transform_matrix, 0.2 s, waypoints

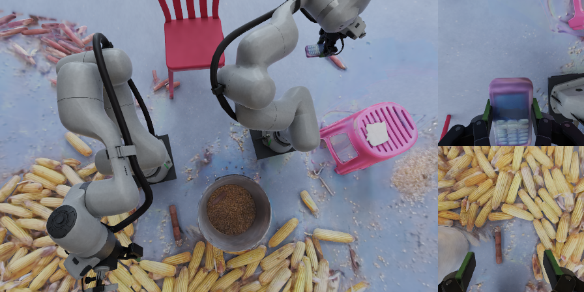R 346 -390 516, 47 2 -88, -2 -100 -3, 91. L -296 532 408, 1 0 -100, 99 -11 1, 54. Camera 220 -47 1388, -20 5 -98, 23 97 0
right matrix: 0.884 -0.017 0.467 0.346 -0.028 -0.999 0.016 -0.390 0.466 -0.027 -0.884 0.516; gripper: 0.091
left matrix: 0.108 0.994 0.009 -0.296 0.994 -0.108 -0.003 0.532 -0.002 0.010 -1.000 0.408; gripper: 0.054

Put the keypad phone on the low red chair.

right matrix: 0.884 -0.017 0.467 0.346 -0.027 -0.999 0.016 -0.390 0.466 -0.027 -0.884 0.516
left matrix: -0.031 1.000 0.002 -0.320 1.000 0.031 -0.004 0.493 -0.004 0.002 -1.000 0.402; gripper: 0.013
